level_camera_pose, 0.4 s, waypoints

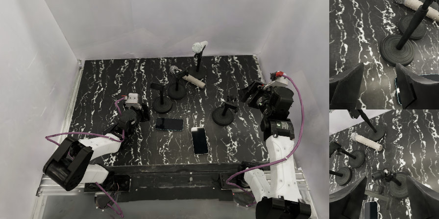R 331 690 484, -8 32 94, 93 37 -5, 66. L -126 843 509, 23 24 94, 97 -18 -19, 53. Camera 962, -2 86 51, 100 2 0
R583673371492532594593537495066 L469711377523524594597482481053

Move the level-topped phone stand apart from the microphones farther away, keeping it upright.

R582668374479518596596523516066 L479717380531509595595494470052
